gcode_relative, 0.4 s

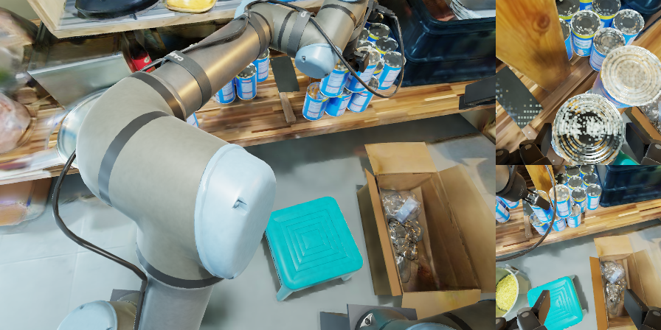R 376 -359 415, 45 1 -89, -2 -100 -2, 87. L 686 -205 206, 34 -22 -91, -54 -84 0, 87. Camera 80 -4 763, 45 6 -89, 6 -100 -4

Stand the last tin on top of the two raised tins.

T1 G91 G1 X0.0 Y0.0 Z0.0 A0.0 B0.0 C0.0 S87.5
T2 G91 G1 X-7.1 Y4.5 Z18.3 A0.0 B0.0 C0.0 S87.6
